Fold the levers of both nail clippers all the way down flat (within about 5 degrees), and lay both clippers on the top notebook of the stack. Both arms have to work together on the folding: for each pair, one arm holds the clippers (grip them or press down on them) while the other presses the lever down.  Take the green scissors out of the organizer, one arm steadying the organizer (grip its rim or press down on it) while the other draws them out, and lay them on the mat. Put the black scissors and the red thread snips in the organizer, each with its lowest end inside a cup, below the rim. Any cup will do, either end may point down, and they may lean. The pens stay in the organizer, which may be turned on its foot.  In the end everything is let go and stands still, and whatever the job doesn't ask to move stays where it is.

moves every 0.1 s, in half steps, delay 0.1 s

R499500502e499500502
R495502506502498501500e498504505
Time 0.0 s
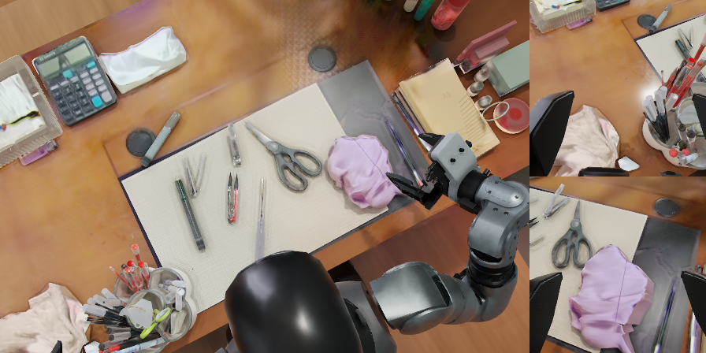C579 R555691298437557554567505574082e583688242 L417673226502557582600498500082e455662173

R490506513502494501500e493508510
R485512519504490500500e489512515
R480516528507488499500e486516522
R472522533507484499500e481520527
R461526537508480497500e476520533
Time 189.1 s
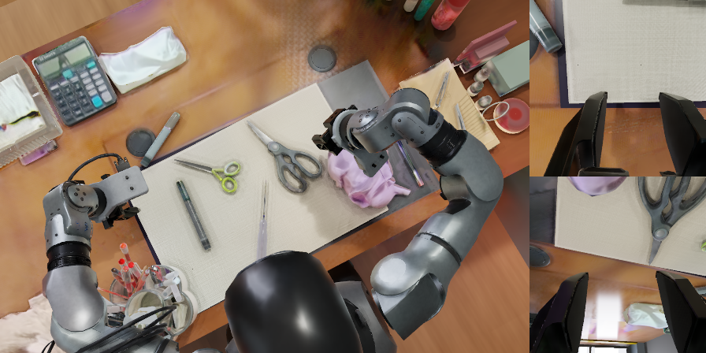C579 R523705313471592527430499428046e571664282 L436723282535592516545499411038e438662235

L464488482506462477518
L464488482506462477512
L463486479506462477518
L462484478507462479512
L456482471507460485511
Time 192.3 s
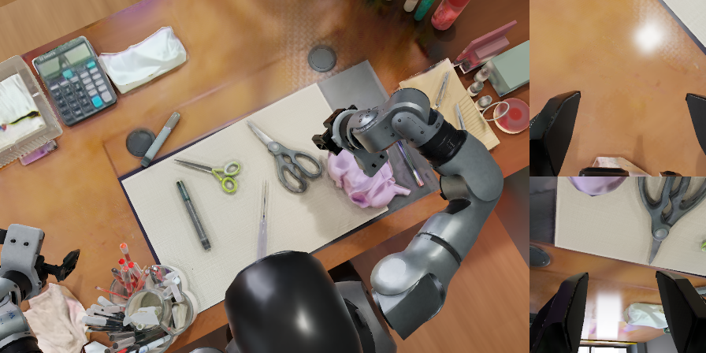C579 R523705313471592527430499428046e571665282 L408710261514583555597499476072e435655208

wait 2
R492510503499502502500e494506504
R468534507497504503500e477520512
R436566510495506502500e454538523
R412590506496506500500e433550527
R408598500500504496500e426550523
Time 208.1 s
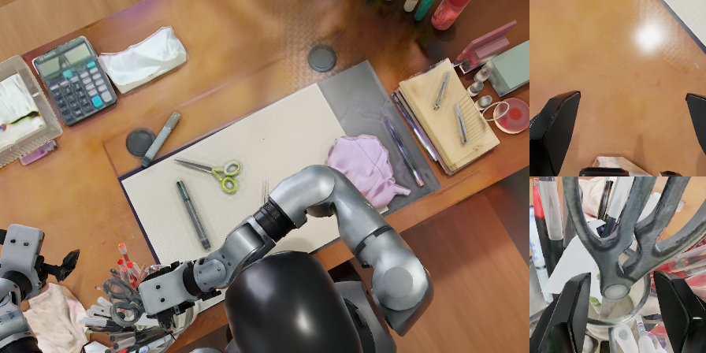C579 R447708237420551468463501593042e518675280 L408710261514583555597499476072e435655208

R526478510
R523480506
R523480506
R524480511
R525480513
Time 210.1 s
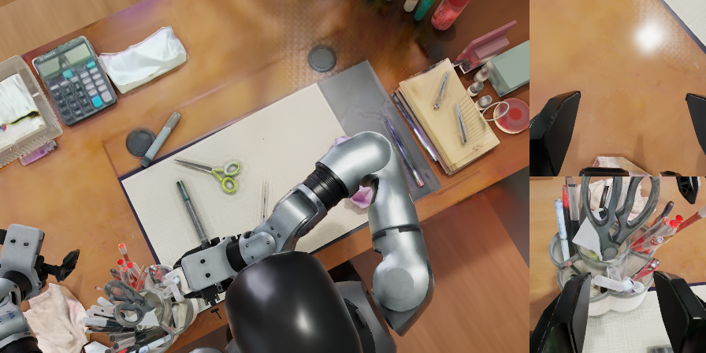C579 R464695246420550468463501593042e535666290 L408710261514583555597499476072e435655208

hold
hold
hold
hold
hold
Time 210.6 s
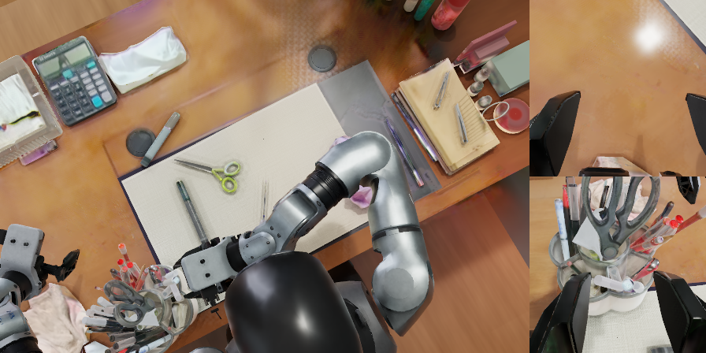C579 R464695246420550468463501593042e535666290 L408710261514583555597499476072e435655208

hold
hold
hold
hold
hold
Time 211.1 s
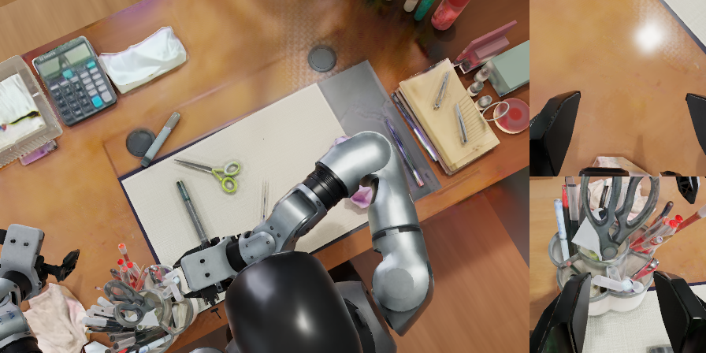C579 R464695246420550468463501593042e534666290 L408710261514583555597499476072e435655208

done
